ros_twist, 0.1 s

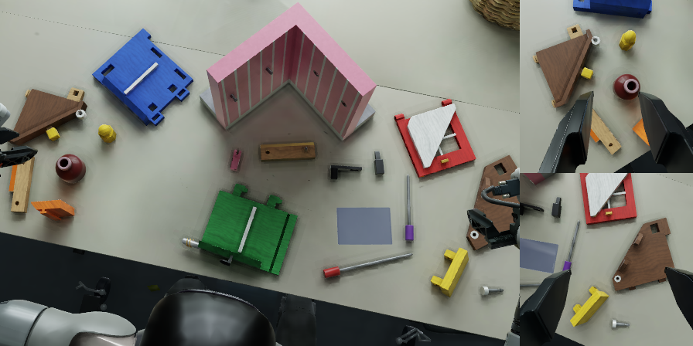R 298 -341 148, 48 21 -85, 39 -92 -1, 83. L 259 375 126, 47 -34 -81, -48 -87 9, 39. Camera 77 -32 936, 25 5 -97, 20 -98 0

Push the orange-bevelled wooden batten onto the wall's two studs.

right_twist: {linear: {x: 0.000, y: 0.000, z: 0.000}, angular: {x: 0.00, y: 0.00, z: 0.00}}
right_gripper: {position: 0.083}
left_twist: {linear: {x: -0.080, y: 0.067, z: -0.017}, angular: {x: -0.30, y: -0.25, z: 0.16}}
left_gripper: {position: 0.038}
